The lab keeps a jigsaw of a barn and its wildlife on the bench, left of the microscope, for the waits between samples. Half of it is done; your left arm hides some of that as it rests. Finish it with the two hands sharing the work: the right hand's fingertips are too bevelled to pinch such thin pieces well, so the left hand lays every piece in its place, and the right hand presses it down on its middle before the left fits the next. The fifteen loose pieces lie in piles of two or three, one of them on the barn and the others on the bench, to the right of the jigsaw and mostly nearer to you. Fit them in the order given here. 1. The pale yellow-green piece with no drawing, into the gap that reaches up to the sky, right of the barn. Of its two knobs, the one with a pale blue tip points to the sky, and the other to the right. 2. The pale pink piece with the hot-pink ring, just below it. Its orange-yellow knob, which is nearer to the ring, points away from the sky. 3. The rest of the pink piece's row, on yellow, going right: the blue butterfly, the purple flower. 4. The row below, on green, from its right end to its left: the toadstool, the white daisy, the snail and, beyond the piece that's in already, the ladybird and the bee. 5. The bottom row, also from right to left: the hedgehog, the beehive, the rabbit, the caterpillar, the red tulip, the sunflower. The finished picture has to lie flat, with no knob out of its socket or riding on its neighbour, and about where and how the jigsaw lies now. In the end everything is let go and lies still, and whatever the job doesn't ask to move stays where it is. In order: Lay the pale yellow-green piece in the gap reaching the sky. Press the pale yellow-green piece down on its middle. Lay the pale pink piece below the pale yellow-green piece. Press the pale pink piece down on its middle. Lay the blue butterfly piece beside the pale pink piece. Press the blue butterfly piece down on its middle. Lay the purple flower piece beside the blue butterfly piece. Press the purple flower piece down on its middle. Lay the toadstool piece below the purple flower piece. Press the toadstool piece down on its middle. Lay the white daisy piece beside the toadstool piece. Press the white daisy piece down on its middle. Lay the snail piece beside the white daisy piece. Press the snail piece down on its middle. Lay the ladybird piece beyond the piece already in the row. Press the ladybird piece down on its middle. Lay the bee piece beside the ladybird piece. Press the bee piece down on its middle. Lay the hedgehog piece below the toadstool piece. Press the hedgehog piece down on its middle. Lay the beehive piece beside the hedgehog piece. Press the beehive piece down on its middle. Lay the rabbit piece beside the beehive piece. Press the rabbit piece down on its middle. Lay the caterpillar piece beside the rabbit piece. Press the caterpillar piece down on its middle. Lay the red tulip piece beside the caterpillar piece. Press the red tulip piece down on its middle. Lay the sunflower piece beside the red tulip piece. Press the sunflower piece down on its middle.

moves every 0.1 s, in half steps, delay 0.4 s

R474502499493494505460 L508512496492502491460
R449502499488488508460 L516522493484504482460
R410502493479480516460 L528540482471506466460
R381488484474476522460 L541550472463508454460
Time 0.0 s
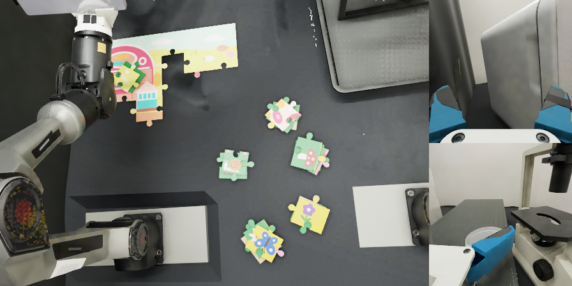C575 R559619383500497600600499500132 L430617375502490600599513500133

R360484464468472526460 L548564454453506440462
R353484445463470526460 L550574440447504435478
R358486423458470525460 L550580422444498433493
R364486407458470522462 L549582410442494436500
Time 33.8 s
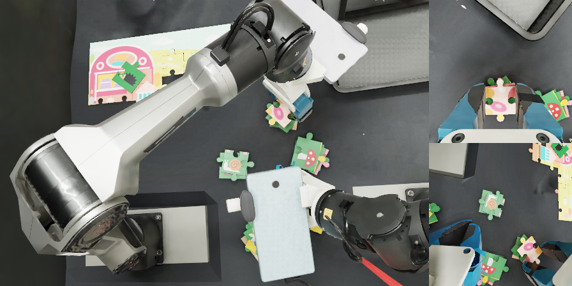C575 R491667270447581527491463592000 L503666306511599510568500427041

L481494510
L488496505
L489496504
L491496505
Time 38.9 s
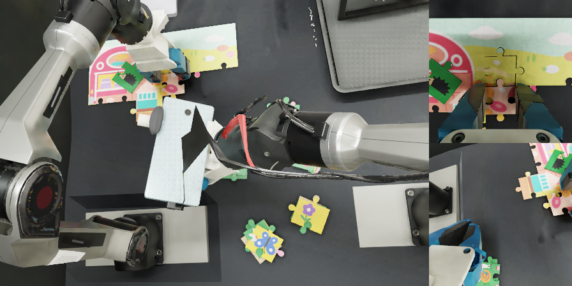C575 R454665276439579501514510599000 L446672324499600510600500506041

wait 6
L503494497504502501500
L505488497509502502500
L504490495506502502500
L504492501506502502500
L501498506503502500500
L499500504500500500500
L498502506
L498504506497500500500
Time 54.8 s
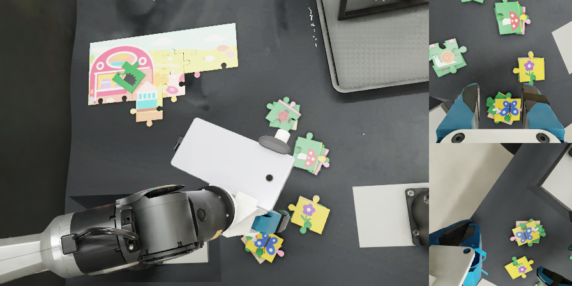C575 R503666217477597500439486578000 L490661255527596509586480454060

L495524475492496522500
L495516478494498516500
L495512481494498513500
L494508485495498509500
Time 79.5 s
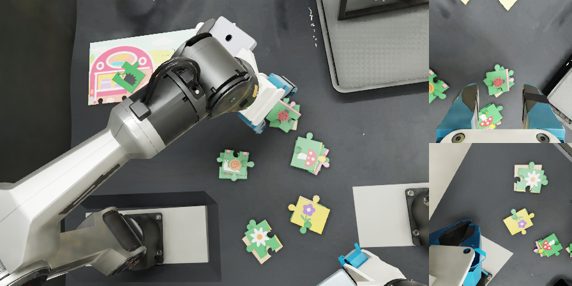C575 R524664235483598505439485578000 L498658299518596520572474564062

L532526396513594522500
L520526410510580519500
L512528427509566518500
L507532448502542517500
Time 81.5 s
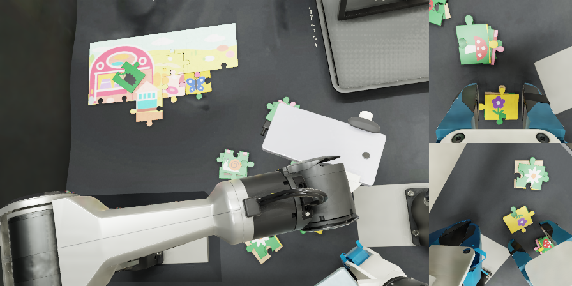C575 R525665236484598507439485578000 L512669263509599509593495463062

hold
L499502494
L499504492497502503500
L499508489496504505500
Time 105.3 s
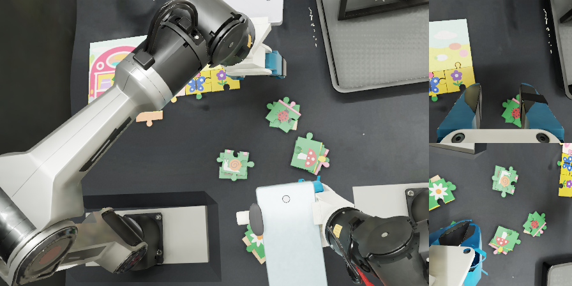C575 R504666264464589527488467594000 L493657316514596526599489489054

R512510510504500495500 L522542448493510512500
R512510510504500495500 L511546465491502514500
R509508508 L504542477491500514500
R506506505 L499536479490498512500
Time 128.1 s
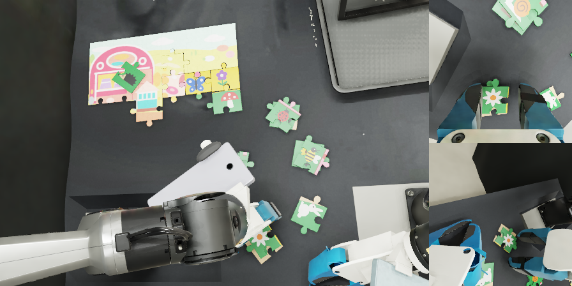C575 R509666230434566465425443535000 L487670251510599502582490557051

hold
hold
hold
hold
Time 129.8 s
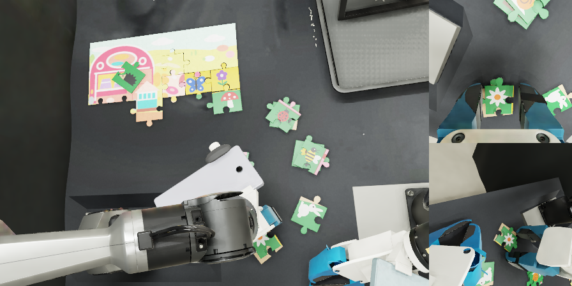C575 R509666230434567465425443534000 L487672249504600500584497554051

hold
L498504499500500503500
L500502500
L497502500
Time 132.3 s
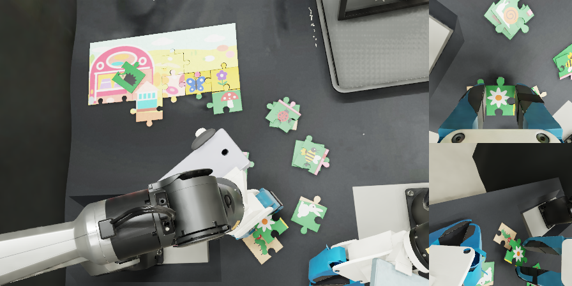C575 R509666230434567465425443534000 L490664255515599502578487562040

L506486508
L505490507
L502494504
hold
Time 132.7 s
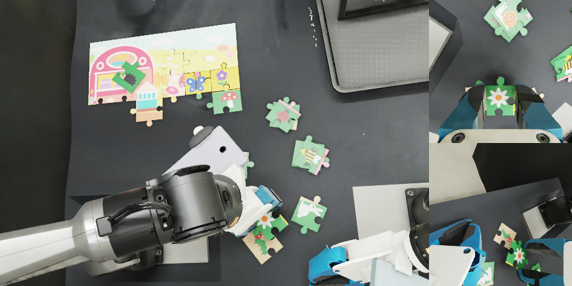C575 R509666230434567465425443534000 L490664256516599502577486563040

hold
hold
hold
R492498509497512495500 L497494526503490497500
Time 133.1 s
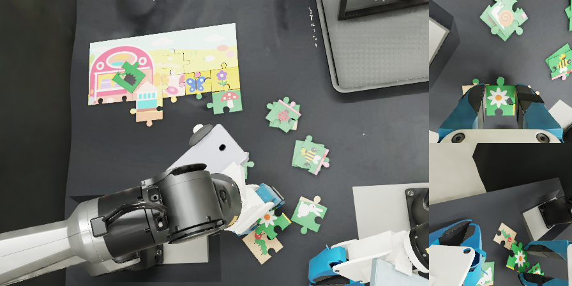C575 R509666230434567465425443534000 L491662256518598503576485563040

R483496520495526488500 L495488550505480494500
R467492533488546480500 L479486594507462495500
R456484537479560475500 L465490627508448496500
R443480544471572476500 L448496644507440498500
R432478547467578477500 L436500645506436499500
R422480560464582481500 L422504638506436499500
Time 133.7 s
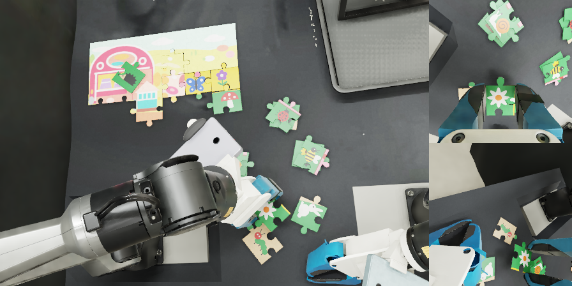C575 R508667233434570472426447541000 L490661261519598505571483568040

R414480569462584484500 L413508633504438501500
R410484586461584491500 L397514620502438504500
R407486599460586495500 L388518612499438504500
R409488619462584499500 L400522586495448506500
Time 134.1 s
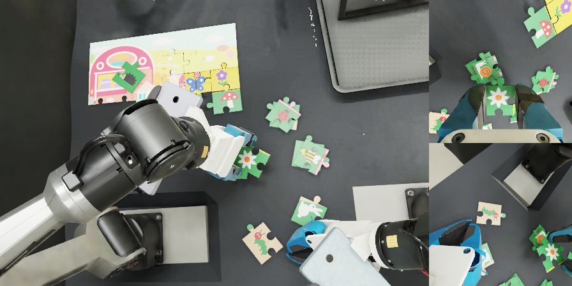C575 R500666243438578490444465575000 L480660283517598514544480587040

R413492633463584503500 L416526566493458505500
R425490627470574508500 L454530540488476505500
R440492619475564511500 L482536522483488504500
R457492592484546510500 L499532510482496503500
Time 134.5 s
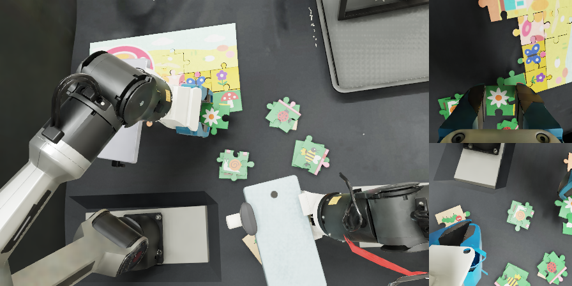C575 R489667259445584504485486598000 L463662302508598519511480597040

R468490572488534508500 L503530500483498502500
R475488542494520508500 L504524498486500501500
R481486523498510509500 L504522493489500501500
R485486511499504507500 L504516493490500499500
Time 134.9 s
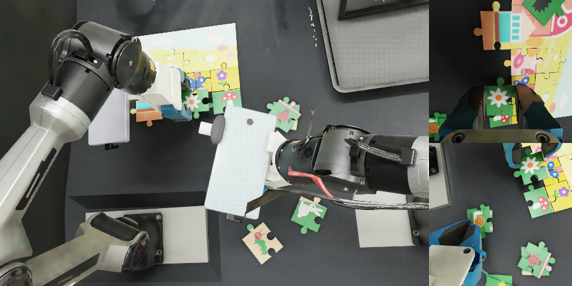C575 R480668278449585512525502597000 L455666309503599514497486599040

R487486510501504506500 L505512494493500499500
R488486508501504506500 L505510494
R488486508501504506500 L505508494
R489488507 L506508492
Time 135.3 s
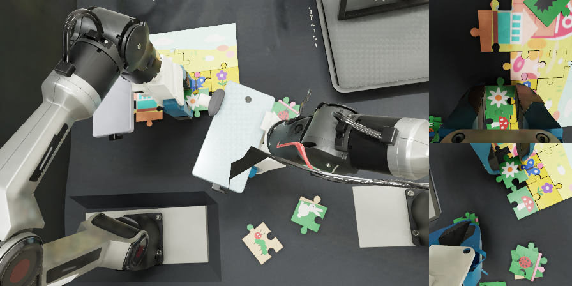C575 R478669284449585514535506594000 L455669310501600508496492600040

R492490506 L505508494
R493494505 L505506494
R497496503 L504504495
L501502496
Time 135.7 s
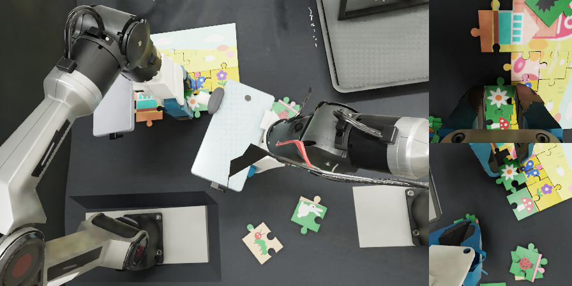C575 R477668284449585514535506593000 L455669310501600507496493600040

hold
hold
L500506497497500500500
L500510497494498501500
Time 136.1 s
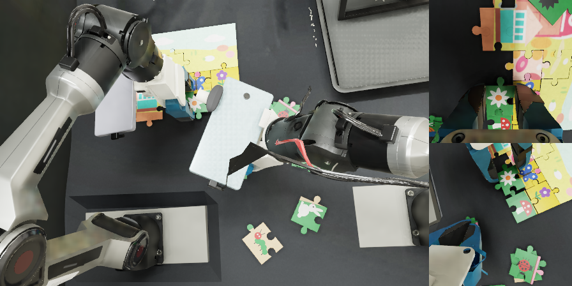C575 R476668285448584515536506593000 L455670309502600506496494600040

L500510497492498501500
L501508498494498501500
L500504503
L500504503497500500500
L500504503
L499502504
hold
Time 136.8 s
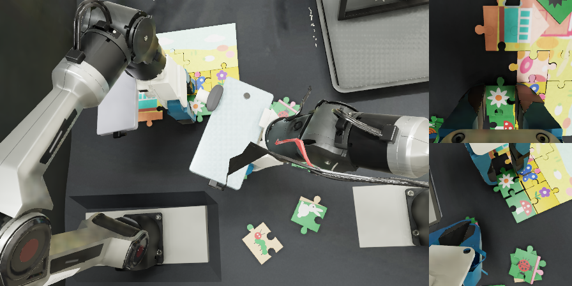C575 R476668285448584515536506593000 L456672308501600502496498600040

L499498504
hold
hold
hold
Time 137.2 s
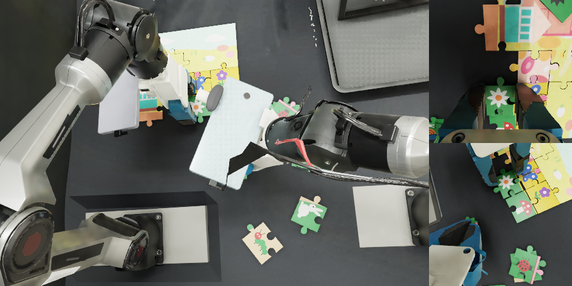C575 R476668285448584515536506593000 L456673308501600500496500600040

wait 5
L499494502507500501500
L499488502514500502500
L497490503513500500500
L499494504507500501500
L499502507
L501504506499500502500
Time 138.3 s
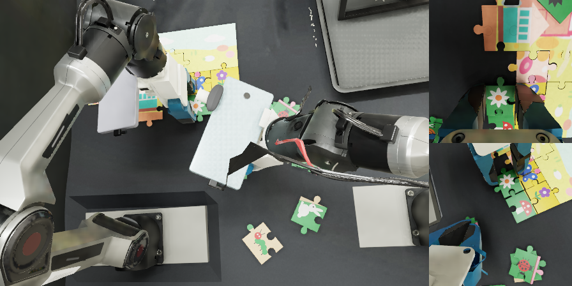C575 R476667285448584515536506593000 L456672308501600501496499600040

L501506506497500500500
L501506506496500499500
L501504506
L502504504
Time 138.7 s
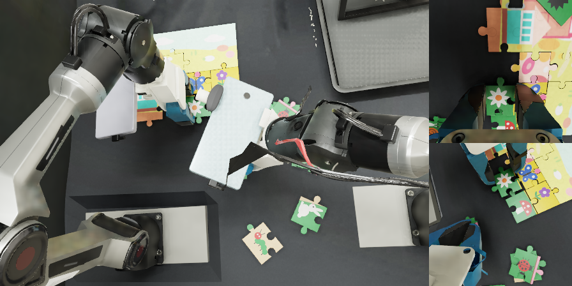C575 R476667285448584515536506593000 L455671307501600503495497600040

L502502501497500500500
hold
L502502501
hold
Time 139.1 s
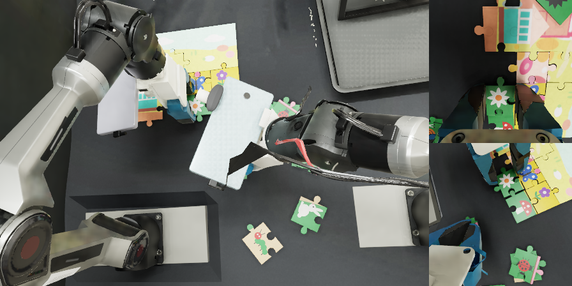C575 R476667285448584515536506593000 L455672309501600501495499600041

hold
hold
hold
hold
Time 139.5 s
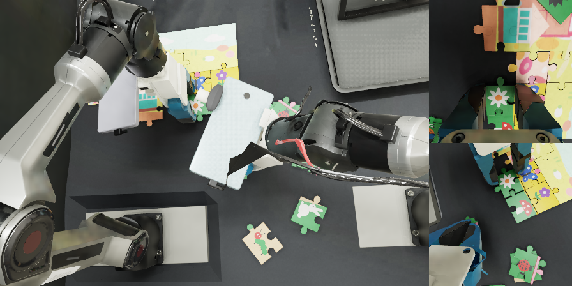C575 R476667285448584515536506593000 L456673309501600500495500600041

hold
hold
L500500500500500500514
L500500500500500500505
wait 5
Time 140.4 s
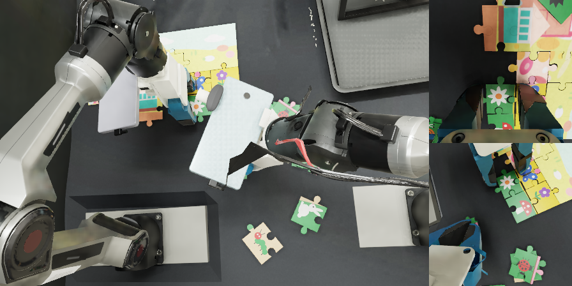C575 R476667285448584515536506593000 L456673309501600500495500600048

L500496500
L500494503503500500500
L501484506505500497500
L502476507508500496500
L492460516515494494500
L481448526520488491500
L442444538523472491500
L411444548523460491500
L378454547521448494500
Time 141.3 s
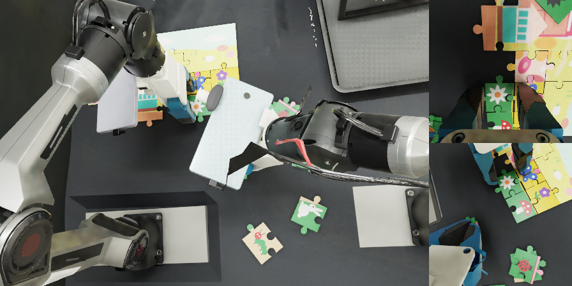C575 R476667285448584515536506593000 L456671309502600502495498600046

L359460541519442495500
L365468531518444497500
L377474522517450498500
L408480514514462499500
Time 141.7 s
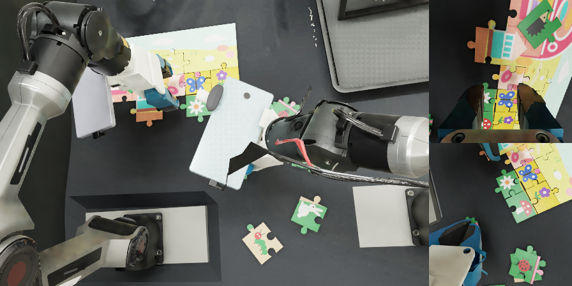C575 R476667285448584515536506593000 L445663315505599513478488597046

L431486508511472499500
L461490506508484499500
L484492507506492499500
L495494506
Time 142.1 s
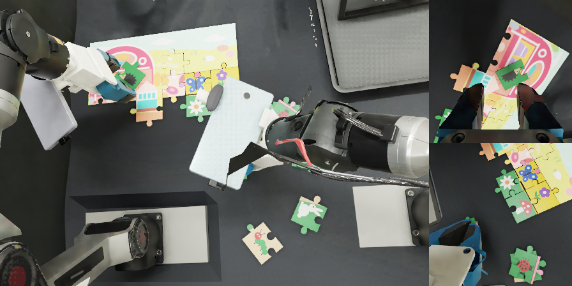C575 R476667285448584515536506593000 L424659318502598521450483585046

L499494504
L501494506
L501494506
L501496506
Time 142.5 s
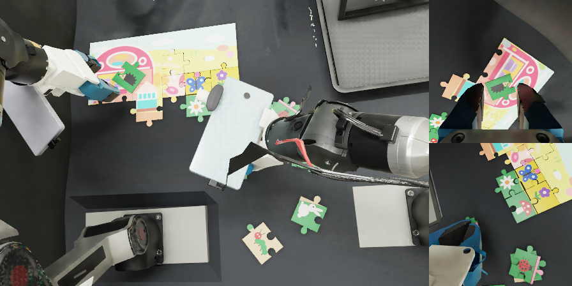C575 R476667285448584515536506593000 L417658319500597523442481579046

L499496504
hold
hold
hold
hold
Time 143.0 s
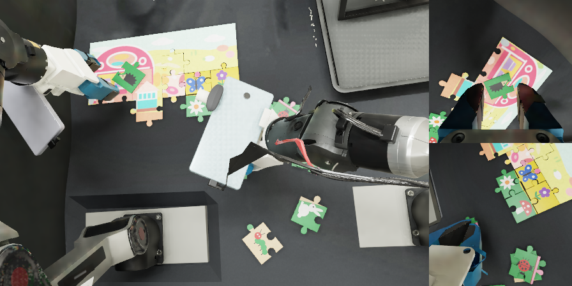C575 R476667285448584515536506593000 L417658319500597525442480579046

R484490513
R468482523500500497500
R445472548499502492500
R433472564499504486500
R431482589498508480500
R434492604499510476500
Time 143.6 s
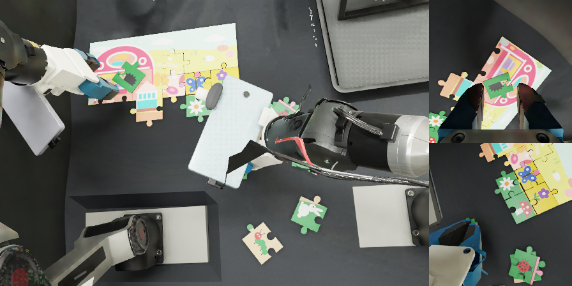C575 R475666286447583515536507593000 L417658319500597525442480579046

R455522601497510472500
R474546588496508468500
R498560553495506472500
R509564526494502476500
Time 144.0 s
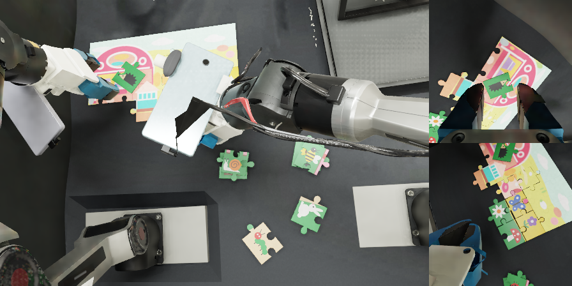C575 R462659297451586516540506592000 L417658319500597525442480579046

R515556507494500482500
R513548500494500485500
R515542497497500487500
R515540497496500489500
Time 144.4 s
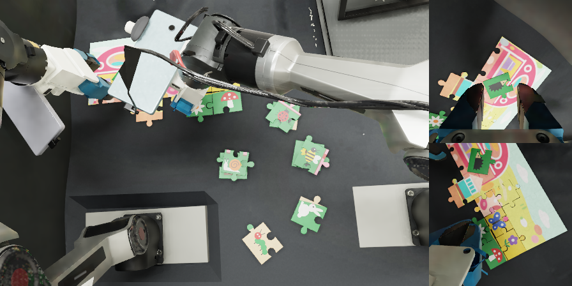C575 R456664310463592517545502589000 L417658319500597525442480579046

R515538497498498490500
R517538496496498489500
R515536494498498490500
R515534494498498490500
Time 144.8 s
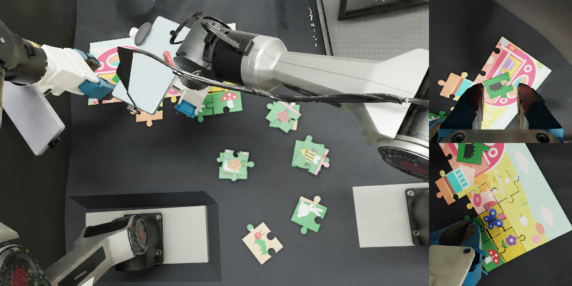C575 R457670311469594514546502589000 L417658319500597525442480579046

R515526494498498493500
R515526494498498493500
R515526494498498493500
R517526496498498493500
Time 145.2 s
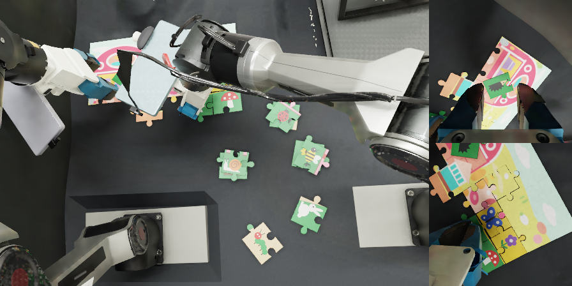C575 R458673310471595513546502589000 L417658319500597525442480579046

R517526496499498492500
R515524494498498493500
R510508498500500497500
R506492499501498498500
R503482500502498501500
R502472501505498504500
R497446503506498508500
R489422507508500515500
R486426507508500515500
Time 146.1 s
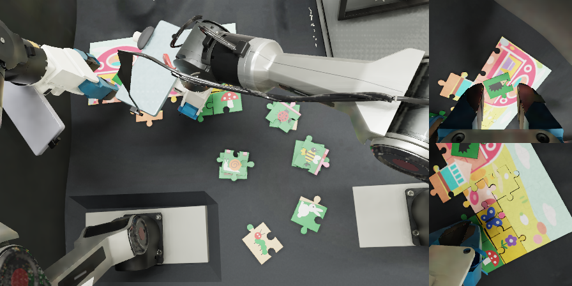C575 R458673310470595514546502589000 L417658319500597525442480579046

R489446507507500511500
R493468505505500507500
R495476503
R495476503
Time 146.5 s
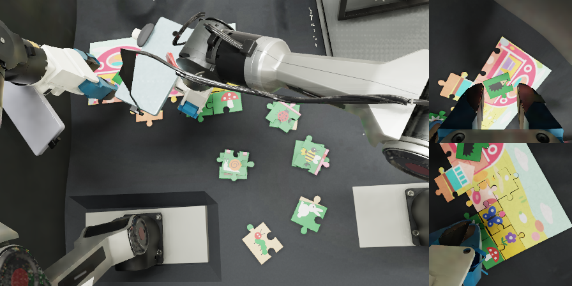C575 R458668310468593515545501589000 L417658319500597525442480579046

R492474506
R492476504
R493484502
R495490503
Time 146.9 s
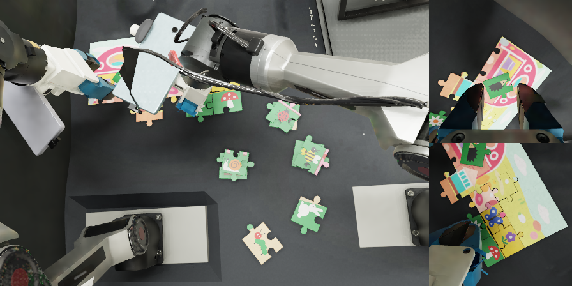C575 R458666311466593516545501589000 L417658319500597525442480579046

R496494502
R496494502
R494496501
R497498500
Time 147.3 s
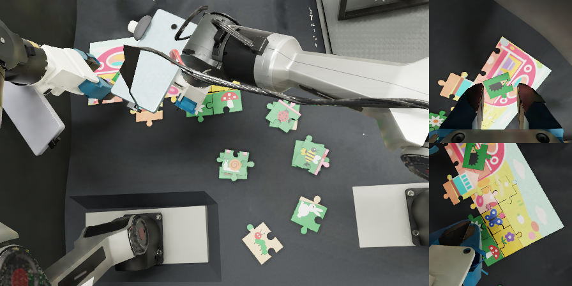C575 R458664311465592517545501589000 L417658319500597525442480579046

hold
hold
hold
R505486481498502506500 L500500500500500500506
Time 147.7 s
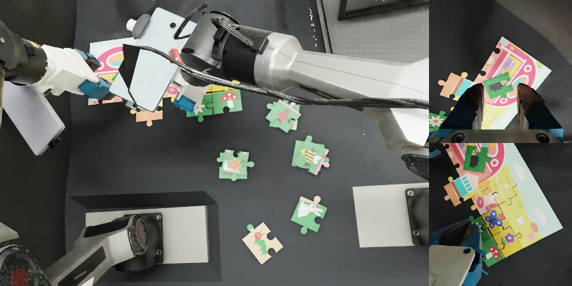C575 R457663311464592518545500589000 L417658319500597525442480579046

R512470463494504513500 L500500500500500500506
R525450432489510525500 L524490496504508501500
R534438406485512534500 L546482494509516502500
R551434386480518543500 L593482479510532503500
R564434379477522549500 L626488467510544503500
R583452382474528554500 L643500447506552502500
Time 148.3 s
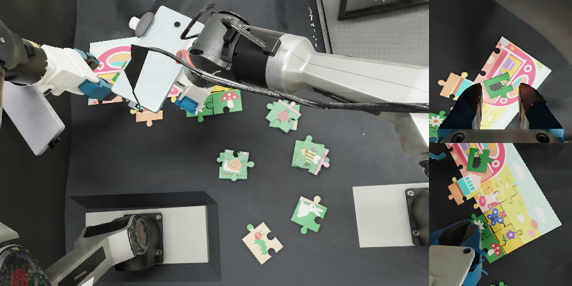C575 R459660309461590518546503589000 L418658319500597525442479579051

R598466386471532557500 L642508436505554504500
R597492409471532554500 L631516421502556504500
R592510431472532549500 L623522412502558504500
R569520458479526537500 L607530399501560506500
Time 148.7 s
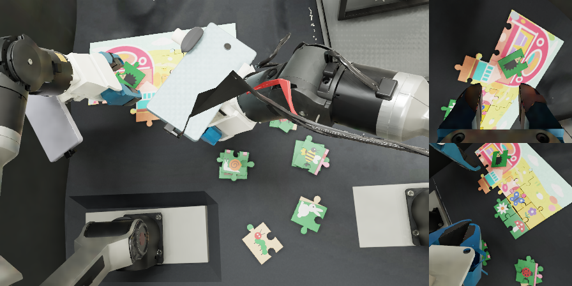C575 R468648291442580515552522583000 L433655315504595530458475587051

R550522477485522527500 L598534392498560506500
R525514492490514515500 L574536405494548508500
R508508499494508508500 L554536420492538509500
R502504501 L534534450485522511500
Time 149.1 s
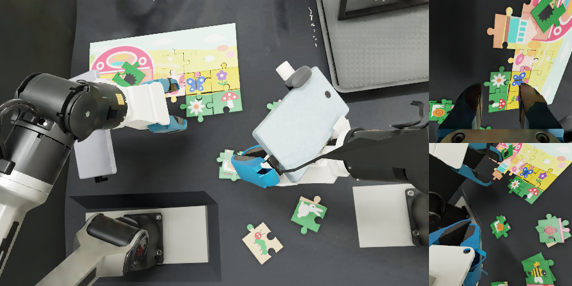C575 R485646275423562516554549569000 L456658302513595528489474596051

R502504501 L520534470480510515500
R502504501 L514530483480502515500
R502506501 L511526483483500514500
R502506501 L508518484487500510500
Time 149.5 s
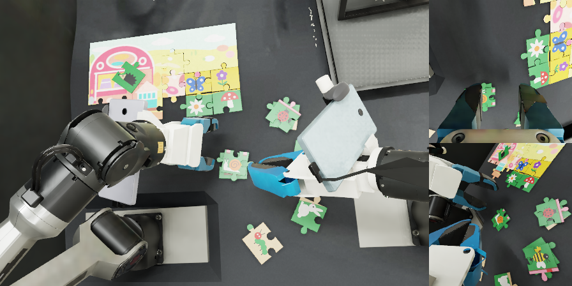C575 R489648273419556519554557562000 L469663286517596520516477596051

R502506501 L506512487488500508500
R502504501 L503508490492500506500
L502506491492500506500
L501504493495502503500
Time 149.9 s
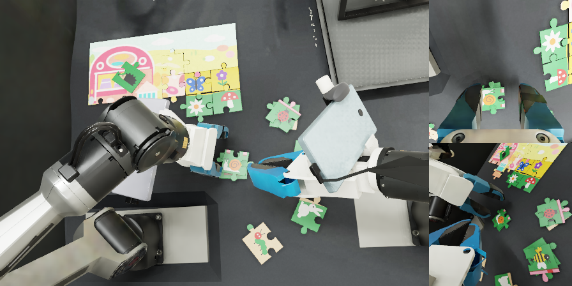C575 R489648273419555519553557562000 L471668284511599511519487597051

L498502493
L497502495
L497502495
L497502495
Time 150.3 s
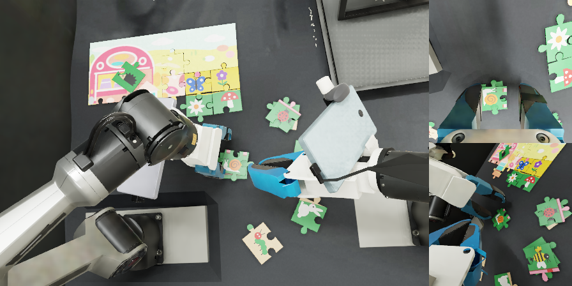C575 R489648273419555519553557562000 L472669283509599508519491598051

L497502495
hold
hold
hold
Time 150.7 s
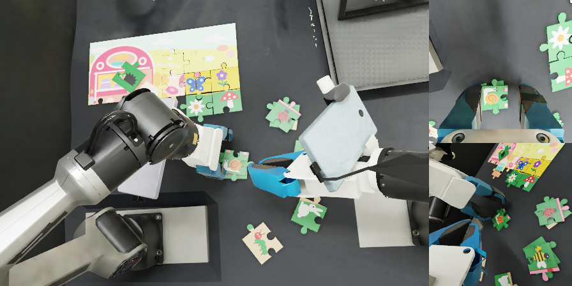C575 R489648273419555519554558562000 L472669283509599507519491598051

hold
L500500500500500503500
L501502498499500504500
L503506497496500507500
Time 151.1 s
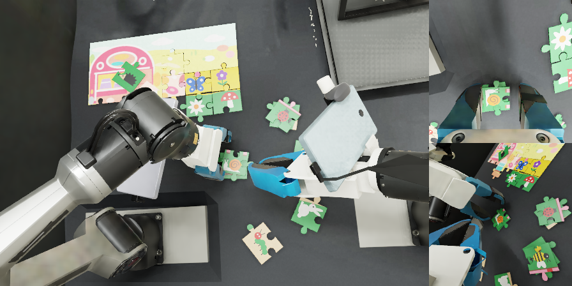C575 R489648273419555519554558562000 L472670282508599506520492598051

L502510494495498509500
L502512494492498509500
L501512496494498508500
L501510496495500506500
L501508496496500505500
L500506497
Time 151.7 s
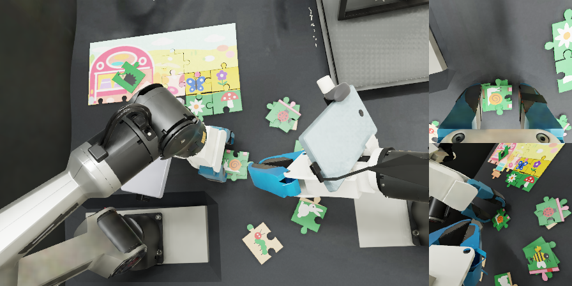C575 R489648273419555519554558562000 L473671281505600503520496598051

hold
L501502498
L501502498499498502500
hold
